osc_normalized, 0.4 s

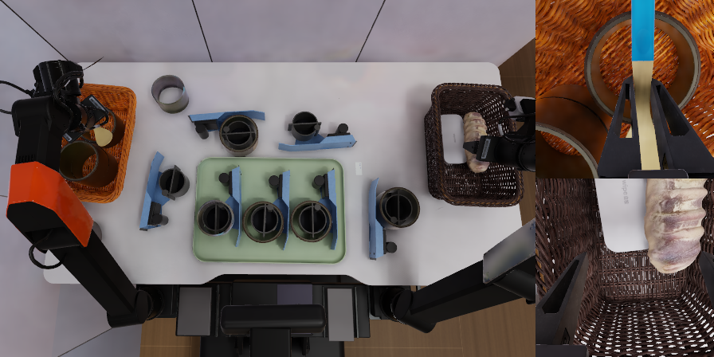R 361 -469 137, 37 -2 -93, -10 -100 -1, 75. L 434 437 103, 29 29 -91, 69 -72 -1, 11. Camera 145 4 847, 20 1 -98, 1 -100 -1

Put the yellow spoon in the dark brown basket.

[-0.082, 0.277, 0.037, 0.035, -0.034, 0.331, -0.41, -0.098, -0.233, 0.031, -0.015, -0.051, -0.317, 1.00]
